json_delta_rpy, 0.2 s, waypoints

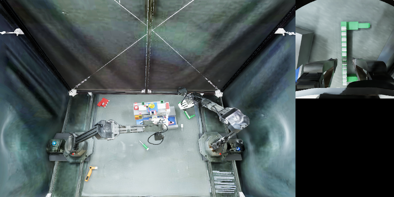R 276 -297 45, 2 1 -100, 42 -91 0, 28. L 185 -60 70, 48 6 -87, 12 -99 0, 37. Camera -204 28 1219, 43 -3 -90, -1 -100 3

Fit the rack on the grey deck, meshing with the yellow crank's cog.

{"right": {"position": {"x": -1.6, "y": -1.9, "z": -13.0}, "rotation": {"roll": -0.5, "pitch": 0.8, "yaw": 0.1}, "grip": 0.48}, "left": {"rotation": {"roll": 0.0, "pitch": 0.1, "yaw": 0.0}, "grip": 0.00}}
